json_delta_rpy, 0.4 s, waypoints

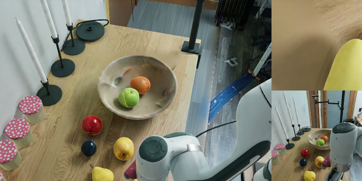R 467 188 61, -1 1 -100, -50 -86 0, 61. Camera 455 521 1087, 10 -59 -80, -99 -16 0

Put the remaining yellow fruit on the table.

{"arm": {"position": {"x": 0.8, "y": 0.5, "z": -14.0}, "rotation": {"roll": -0.1, "pitch": -0.3, "yaw": 0.0}, "grip": 0.96}}
